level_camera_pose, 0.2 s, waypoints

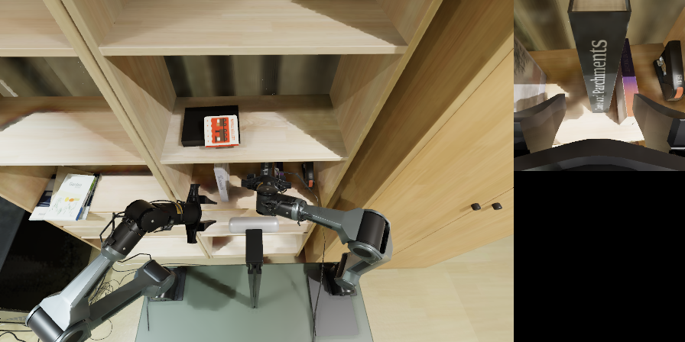R 39 722 461, 3 66 75, 100 1 -5, 76. L -132 677 306, 54 75 38, -2 46 -89, 48. Camera 917, 1 83 56, 100 -1 0
R510681365503566575600501495076 L467669327554575538498546411048

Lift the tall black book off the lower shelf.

R510681365503566575600501495077 L469668327556574538499546411048
